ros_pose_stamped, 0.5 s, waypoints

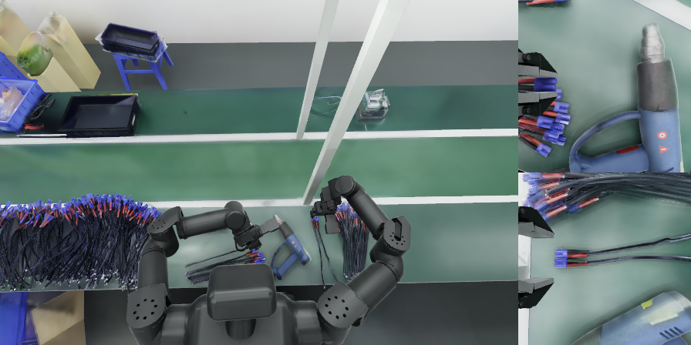R 420 -340 103, 0 0 -100, -2 100 0, 50. L 304 -37 85, 7 -16 -98, -91 -41 1, 18. Camera 29 -38 1274, 47 -2 -88, -3 -100 1
right_pose: {position: {x: 0.4197, y: -0.3400, z: 0.1034}, orientation: {x: 0.010, y: -1.000, z: -0.002, w: 0.001}}
right_gripper: {position: 0.0503}
left_pose: {position: {x: 0.3037, y: -0.0372, z: 0.0851}, orientation: {x: 0.837, y: -0.540, z: 0.071, w: 0.050}}
left_gripper: {position: 0.0179}

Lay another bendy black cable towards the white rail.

right_pose: {position: {x: 0.4199, y: -0.3400, z: 0.1035}, orientation: {x: 0.010, y: -1.000, z: -0.002, w: 0.001}}
right_gripper: {position: 0.0511}
left_pose: {position: {x: 0.3951, y: -0.0156, z: 0.0665}, orientation: {x: 0.820, y: -0.567, z: 0.071, w: 0.046}}
left_gripper: {position: 0.0036}
